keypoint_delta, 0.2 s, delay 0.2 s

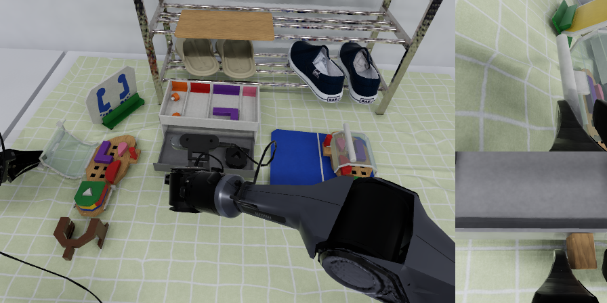R -38 550 380, 5 79 61, 100 -1 -7, 32. L -418 526 411, 55 43 72, 68 -73 -8, 24. Camera 579, 2 77 64, 100 -2 0

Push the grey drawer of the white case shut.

R499499502527498499464500503 L503506501497506499503499497
